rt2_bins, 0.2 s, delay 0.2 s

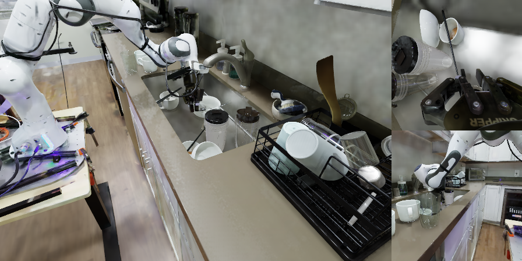R 644 -182 -48, -17 -61 -78, -39 76 -51, 30. Camera 298 -952 499, 33 71 -62, 91 -42 0

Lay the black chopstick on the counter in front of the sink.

0 129 121 124 126 129 136 167
